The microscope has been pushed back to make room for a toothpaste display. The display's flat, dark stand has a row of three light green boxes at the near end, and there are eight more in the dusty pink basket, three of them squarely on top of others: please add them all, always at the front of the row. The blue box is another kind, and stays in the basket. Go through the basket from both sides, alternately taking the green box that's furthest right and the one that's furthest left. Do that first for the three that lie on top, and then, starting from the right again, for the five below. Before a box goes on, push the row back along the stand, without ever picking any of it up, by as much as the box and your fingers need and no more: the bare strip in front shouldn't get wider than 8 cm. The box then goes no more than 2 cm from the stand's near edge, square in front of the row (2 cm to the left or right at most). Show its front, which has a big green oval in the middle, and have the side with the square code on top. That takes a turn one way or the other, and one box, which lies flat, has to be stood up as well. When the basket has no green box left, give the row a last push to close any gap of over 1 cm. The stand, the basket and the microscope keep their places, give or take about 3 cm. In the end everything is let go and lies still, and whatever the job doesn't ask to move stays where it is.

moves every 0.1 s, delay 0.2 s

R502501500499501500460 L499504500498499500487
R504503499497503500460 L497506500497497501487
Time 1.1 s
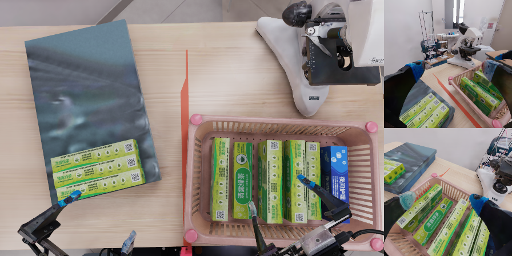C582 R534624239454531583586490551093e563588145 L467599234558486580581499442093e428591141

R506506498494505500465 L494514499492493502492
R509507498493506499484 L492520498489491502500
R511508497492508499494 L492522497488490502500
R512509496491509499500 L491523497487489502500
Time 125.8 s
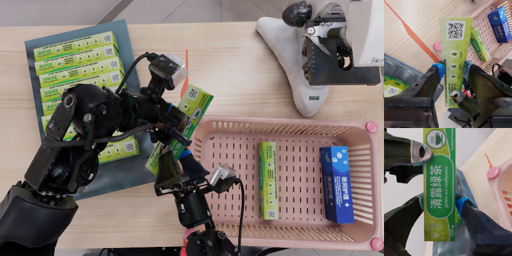C582 R487633261467515593551586504041e539611173 L494626272554583510571461441026e441589219

R499498501500500500522 L499502500
R500498501500500500519
R500504498 L503496500
R500505498 L503496500
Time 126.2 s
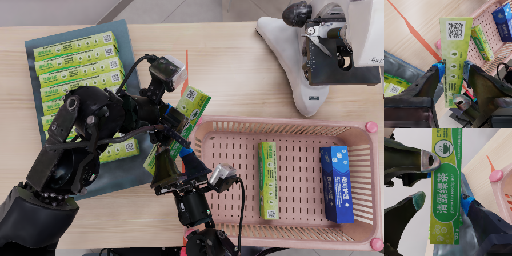C582 R487631262467514594551586506060e539611174 L493628272552585510572464441026e441589219

R500504498 L502497500
R500503499 L501498500
R501502494
R503501489
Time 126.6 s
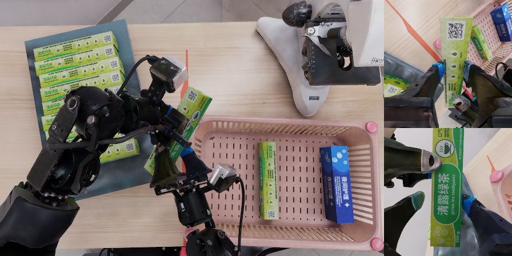C582 R487631262467513594551586506061e539611173 L494628271553584510571462441026e441589219

R508499479 L496499499500502500490
R511498473499499499500 L493500497500503501490
R515501474497498495500 L487501494501505503490
R518503479495498491500 L482501493502506504490e484495497
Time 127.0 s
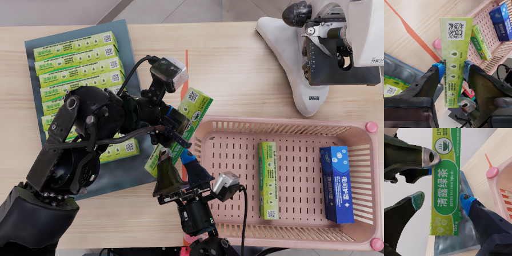C582 R489631257467515593551586505061e542610170 L494628271553584509570461440026e440589219

R521506485493496487483 L478503489502507505490e480495495
R523509488491496485483 L474504488503508506490
R526509492491496484490 L474502487503510506490
R525508492491496484500 L474504484503510506490
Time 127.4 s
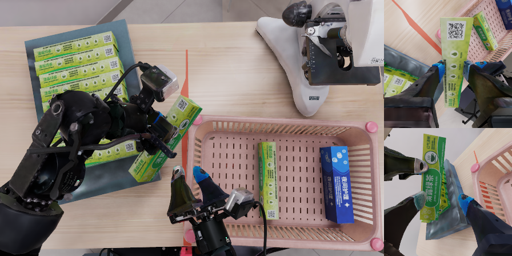C582 R496634249465527590563578500051e551607164 L487628267550587506567466434026e435588217

R526508492491496483500 L474506483502510506490
R525508492491496484500 L474507482502510506490
R525508492491495484500 L476507483503510507490
R526508492492495484500 L477508483503510507490e480490490
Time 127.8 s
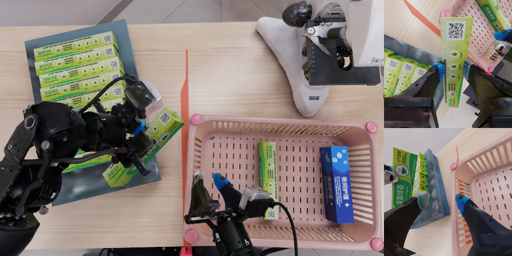C582 R506638245469547582579561495046e560603165 L477629262544590503560474424026e428587213

R526507494492496483500e513491503 L477509484503510508490e481488491
R525507494492496483500e510493503 L476509484503510508490
R525507494491496485500 L479508486503510507490
R526508493491496484500 L481510485503510508490
